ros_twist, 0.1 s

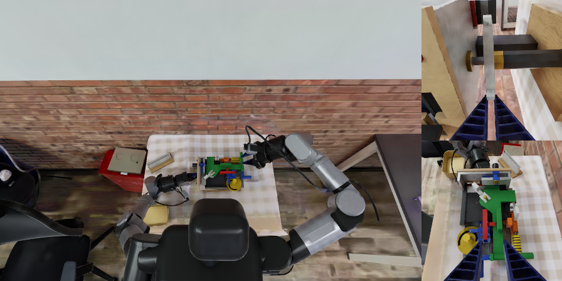R 393 -158 354, 1 70 -71, 100 0 2, 29. L 397 43 125, 24 -97 0, 1 0 -100, 10. Camera 25 -4 1296, 45 0 -89, -1 -100 0

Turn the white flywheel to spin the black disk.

right_twist: {linear: {x: 0.000, y: 0.000, z: 0.000}, angular: {x: 0.00, y: 0.00, z: 0.00}}
right_gripper: {position: 0.030}
left_twist: {linear: {x: -0.053, y: 0.009, z: -0.001}, angular: {x: 0.00, y: 0.02, z: 0.02}}
left_gripper: {position: 0.003}
